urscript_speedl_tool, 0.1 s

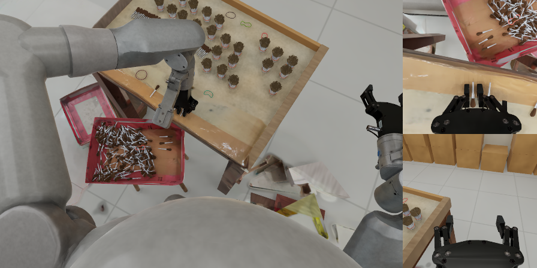R 438 593 297, 26 27 93, 96 -1 -27, 69. L -59 777 336, -7 98 -18, -92 0 39, 12. Camera 791, 0 95 32, 100 0 0

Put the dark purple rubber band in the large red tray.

speedl(in_tool([0.000, 0.000, 0.000, 0.00, 0.00, 0.00]), a=5) # right
rq_move(0) # right
speedl(in_tool([0.014, 0.031, -0.108, 0.12, -0.02, -0.29]), a=5) # left
rq_move(210) # left
